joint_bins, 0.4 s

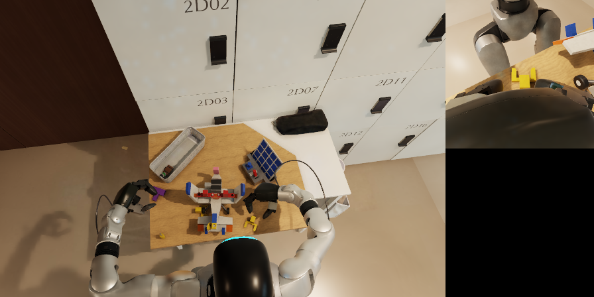R joints -49 -48 74 43 12 -49 23, 246 -101 72, -68 34 -65, 45 89 0, 40, tips -30 59 131, -30 106 127, -56 43 54. L joints -20 96 -42 5 -53 -10 -11, 285 247 197, 1 -78 -63, 100 -1 2, 25, tips 7 67 130, 3 98 132, 43 42 58. Camera -32 39 1115, 47 -3 -88, -7 -100 0

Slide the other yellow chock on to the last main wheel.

128 128 128 128 128 128 128 98 128 128 128 128 128 128 128 128 128 129 128 129 128 128 128 129 84 128 128 128 128 128 128 128 128 128
